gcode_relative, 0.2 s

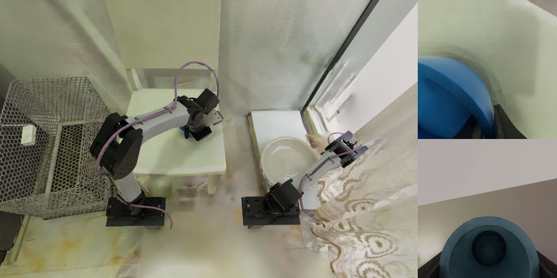R 221 -707 54, -12 -59 -80, -98 20 0, 54. L 278 15 421, 24 -11 -96, -83 -54 -15, 8. Camera -172 -3 1232, 46 -2 -89, -1 -100 2

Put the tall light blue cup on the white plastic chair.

T1 G91 G1 X0.0 Y0.0 Z0.0 A0.0 B0.0 C0.0 S12.9
T2 G91 G1 X0.0 Y0.0 Z3.0 A0.0 B0.0 C0.0 S0.0
